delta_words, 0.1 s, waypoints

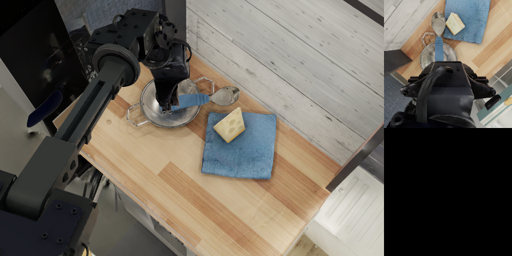R -30 648 319, 15 99 0, 5 0 -100, 35. Camera 764, 0 93 37, 100 0 0

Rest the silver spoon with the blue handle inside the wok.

R up 3 tipleft 1 open 1
